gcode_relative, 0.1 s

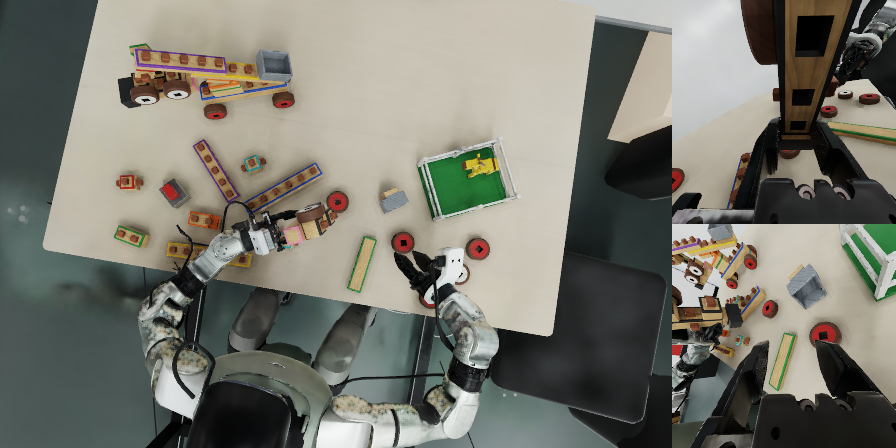R 298 -196 103, 51 65 -57, 26 -74 -62, 51. L 313 22 120, 52 -85 8, -82 -52 -26, 31. Camera 268 -50 935, 7 1 -100, 25 -97 0

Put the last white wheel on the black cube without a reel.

T1 G91 G1 X-3.7 Y-14.7 Z-4.9 A-4.0 B0.4 C-1.1 S51.8
T2 G91 G1 X0.0 Y0.0 Z0.0 A0.0 B0.0 C0.0 S0.0
